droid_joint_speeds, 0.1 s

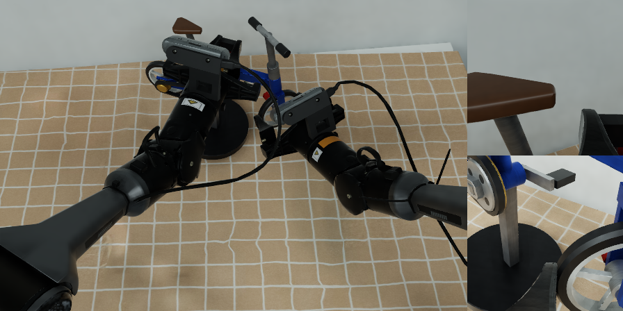R joints 25 104 -47 9 -29 -12, 441 -109 129, 86 32 -39, 38 -92 8, 79. L joints -35 113 -77 -23 -30 19, 496 -26 238, 89 -44 -8, -44 -90 0, 25. Camera 12 26 776, 48 -6 -88, -13 -99 0

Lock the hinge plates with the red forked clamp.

[0.00, 0.00, 0.00, 0.00, -0.01, 0.00, 0.61, -0.02, 0.08, 0.16, 0.25, -0.47, -0.25, 1.00]
